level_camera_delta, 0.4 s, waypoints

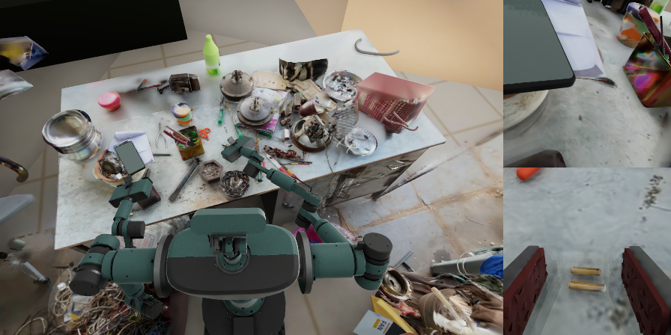R -127 1168 776, -55 56 62, 75 -1 66, 36. L -482 1037 533, -4 36 93, 95 -29 15, 86. Camera 1189, 0 88 48, 100 0 0

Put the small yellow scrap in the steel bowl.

R500509499500500500499 L500500500
